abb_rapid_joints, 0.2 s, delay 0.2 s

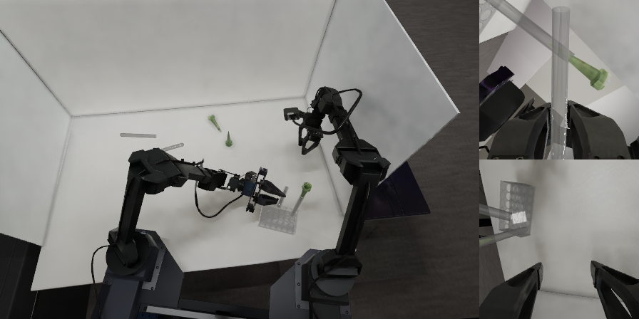R joints 3 33 -18 12 98 -86, 415 -225 179, -43 20 -88, 90 3 -43, 51. L joints -43 29 31 -115 71 19, 208 -145 187, -21 -97 -9, 67 -21 71, 14. Camera -107 -23 990, 48 3 -87, 9 -100 2
T_ROB_R: MoveAbsJ [3.5,33.4,-17.6,12.3,98.3,-86.3], vmax, fine, tool0;
T_ROB_R: g_MoveTo 50.8;
T_ROB_L: MoveAbsJ [-42.9,29.1,31.3,-115.4,70.6,18.8], vmax, fine, tool0;
T_ROB_L: g_MoveTo 14.1;

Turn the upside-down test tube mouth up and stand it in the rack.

T_ROB_R: g_MoveTo 51.7;
T_ROB_L: MoveAbsJ [-39.9,32.9,30.4,-113.3,77.7,55.0], vmax, fine, tool0;
T_ROB_L: g_MoveTo 0.0;
